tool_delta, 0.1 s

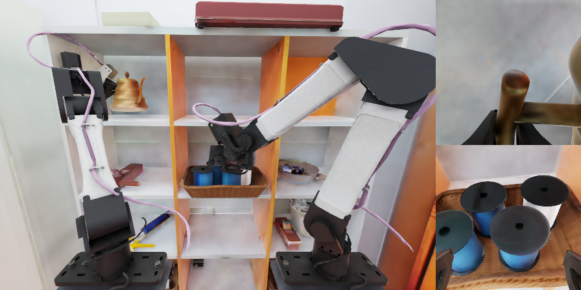R 44 206 605, 0 44 90, 99 9 -5, 89. L -445 -51 837, 44 3 90, 72 58 -38, 14. Camera 676, 0 24 97, 100 -1 0

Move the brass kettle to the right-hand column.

R500500500500500500501 L509499498500502500486
